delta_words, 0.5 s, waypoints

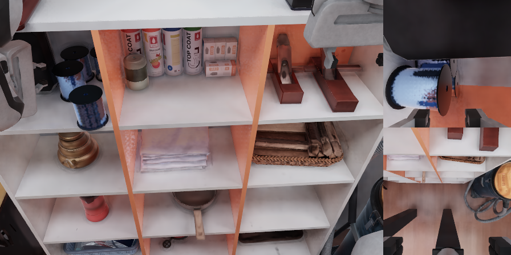R 281 287 485, 0 100 1, 100 -1 7, 78. L -411 487 751, 49 27 83, 15 -96 23, 33. Camera 907, 0 67 74, 100 1 0

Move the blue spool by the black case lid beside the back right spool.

L left 1 down 12 away 5 cw 1 tipright 1 close 1
